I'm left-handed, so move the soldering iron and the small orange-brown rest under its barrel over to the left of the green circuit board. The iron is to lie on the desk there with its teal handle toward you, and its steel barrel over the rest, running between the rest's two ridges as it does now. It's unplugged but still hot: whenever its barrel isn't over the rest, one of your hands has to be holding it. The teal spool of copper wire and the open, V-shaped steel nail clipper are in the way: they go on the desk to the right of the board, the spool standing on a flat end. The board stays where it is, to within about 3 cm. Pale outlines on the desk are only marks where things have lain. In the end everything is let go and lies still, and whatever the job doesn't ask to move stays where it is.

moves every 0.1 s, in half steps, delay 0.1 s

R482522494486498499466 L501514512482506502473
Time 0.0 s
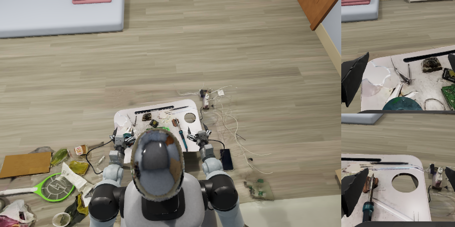C562 R535787388478527594597500523092e575762231 L428783381504526597600503495093e417763219

R467544489472496499466 L500528524463510504473
R449550487464492500473 L500514542459510506480
R443556486460492500490e516534560 L501520546457506506493e295474656
R439556486460492500500e547530587 L501526554460496502500e232414702
R439560484458490498500 L493564548445488507500e256386743
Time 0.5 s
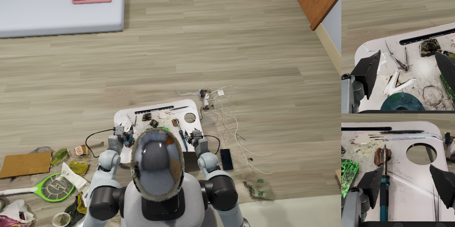C562 R526801384475554580596507525059e578766240 L430789389510552585599500488067e401767240

R449554487464490498500 L479586550443472506500e359430739
R461558486467490493500e622464667 L465590551445458509500e452480716
R481534494483492492500e570470606 L465580549457448506500e525524671
R496508502498496496500 L481560550474446501500e569550630
L498546542488450499500
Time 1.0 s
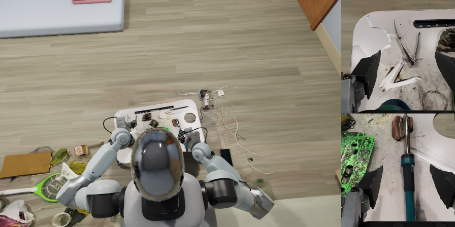C562 R516812382471572563595513528059e602763271 L428803400489577562598500518066e383763281

Re527478527 L497542534494450499500
Re535472536 L497536528496452500500e564524565
L495532526498456500500e653568517
L492520517500476502500
Re514486518 L503532488494490495500
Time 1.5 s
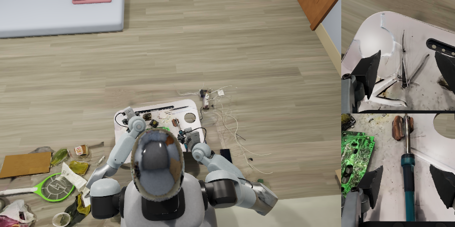C562 R516812382471572563595512529059e606760275 L427808409466578553585500553066e407775296

Re516486518 L486508497
L494502499
L496502500
L496502500
L496502500
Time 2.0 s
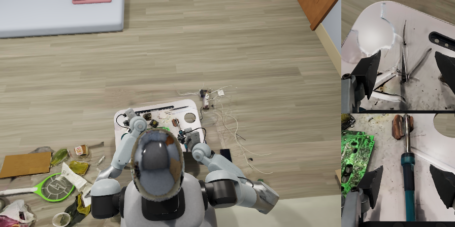C562 R516812381471572563595513529059e607759276 L428812408466580550583500556066e414778293

hold
hold
hold
hold
R500518500500498500479 L498520500500498500460
R500538502500496500479 L498540500500496500460
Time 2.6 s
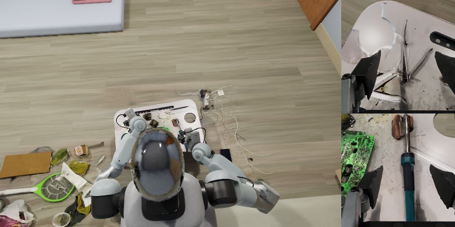C562 R516812381471572563595513529059e608758277 L428812408466580550583500556066e414778293

R502552500498496500484e518482524 L502558496498496500464e480494500
R502554500498498500495e517482530 L503560494498496498482e480492502
R504540500 L500544498498498500493
R502528498 L502530498
R500520500 L504524498
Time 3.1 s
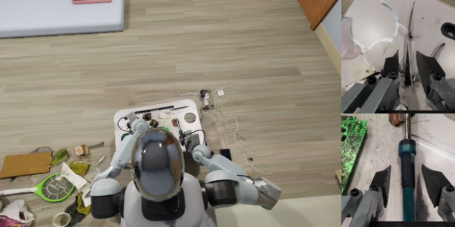C562 R516823382470572562594513531039e610756281 L427823408464580548580500559021e411778293

R498520500e506494517 L504522498
R498512500500500500462e508490521 L504516498500502498479e490496501
R502506502500500498462 L504508498500502500479e488496503
R500502500500500500472 L504502498500500500487
R500502500500500500482 L506500501500500498494
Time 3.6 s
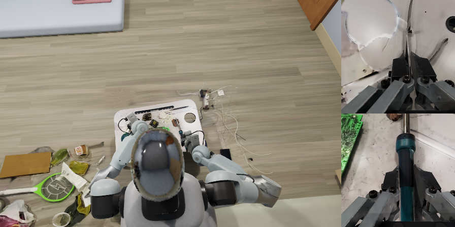C562 R516826382470572562594513531019e611755283 L427826408464580549581500559007e410777293

R500500498500500500482 L504502500500500498494
R498500498500500500482 L504500500500500500494
hold
hold
hold
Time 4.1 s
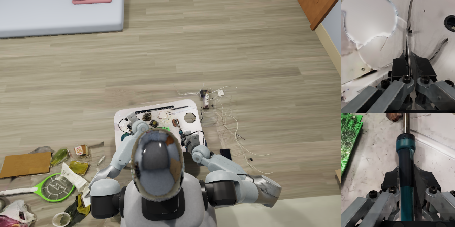C562 R516826382470572562594513530019e611755283 L427826408464580548581500559007e410777293

hold
R500488498 L500490500
R500474500 L500478500
R506444505 L514446499500512498494
R511422511504502498490e522472518 L526416501502524498494
R532420521506506497490e532458519 L567424491504536498494
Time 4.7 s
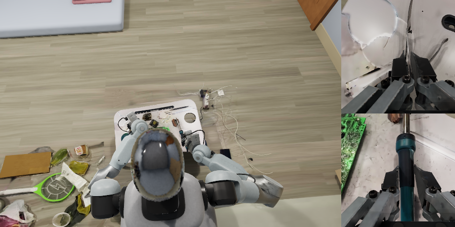C562 R517820381471573561595512530019e613752283 L428821407467581548584502555007e408776293

R550430523506506497490 L609448479504546498494e458480502
R571450529506508497490 L636476467502552496494e455478506
R579466532507508495490 L632482469504552498494
R583478531505508494490 L636488465502552498494
R583476531505510494490 L634490465502550500494e481480530
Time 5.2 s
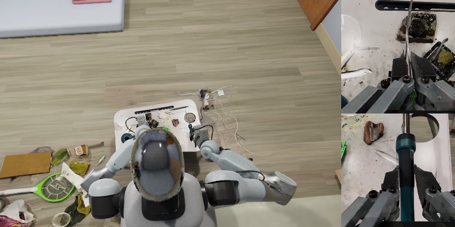C562 R533809386478572565597508524019e622739285 L455814401489580558598500517007e401773294

R587478531505510494490 L632488467502550500494e479474544
R585478531505510494490 L632490467502550498494
R587480531505510492490 L632492463500550498494
R585478531505508494490 L632490463500550500494e502472562
R574482528502506496490 L632490465502550498494e495454588
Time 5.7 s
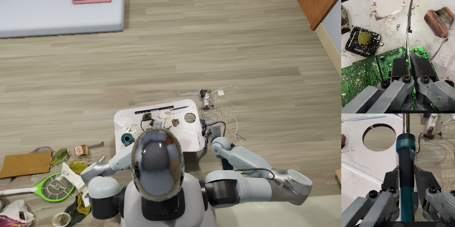C562 R553805392486571569599503516019e628723284 L488814392516580557596500473007e399768304

R564484525503506494490 L626494468502550500494
R535488516502504496490 L616516467500548502494
R511492509 L616526467500548502494e526450585
R499494506 L568552481500534502494e514458562
R500494504 L526568497502520502494
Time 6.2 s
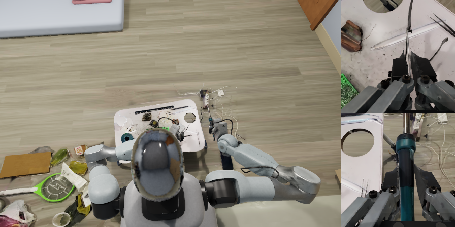C562 R563803395491571569599501513019e631714285 L520816383540580546576499435007e402757324

R501494506 L498562500500506504494
R501494506 L496538500e500478522
R500494504 L502516500e499468532
R500496504 L498510502
L498506500500502500514
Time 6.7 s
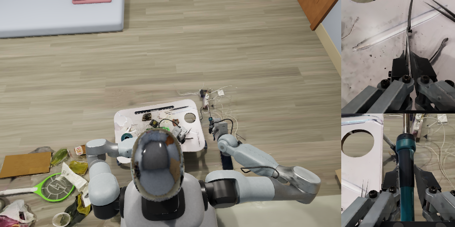C562 R563803395491571570599501513019e631714285 L522826383541580544573500431007e403752330

L500504498500502500514e499470526
L498500502500500500511e499472526
L496500504
hold
hold
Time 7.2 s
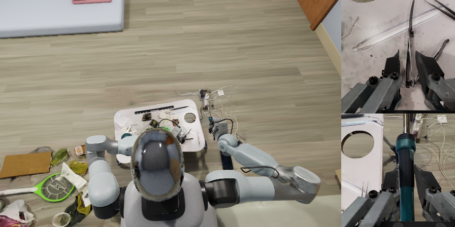C562 R563802396491571570599501513019e631714285 L521826383542580543572500431019e403748334

hold
hold
L500476500
L500452500
L499418510505514494540
L497404514507528491540e448402533
